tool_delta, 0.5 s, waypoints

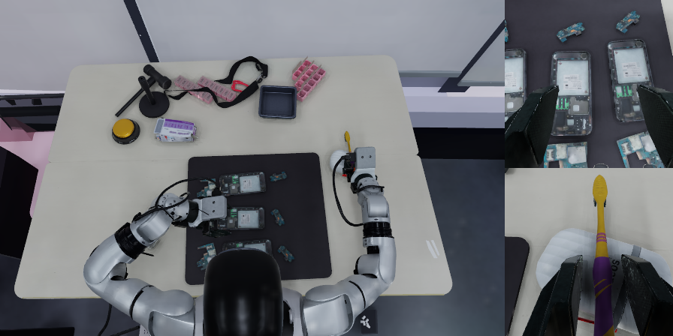R 264 937 411, -6 57 82, 100 2 7, 29. L -78 864 221, 71 71 0, -1 0 -100, 59. Camera 989, -2 92 38, 100 2 0

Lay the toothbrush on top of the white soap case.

R539499434500500498501 L499500500500500499501
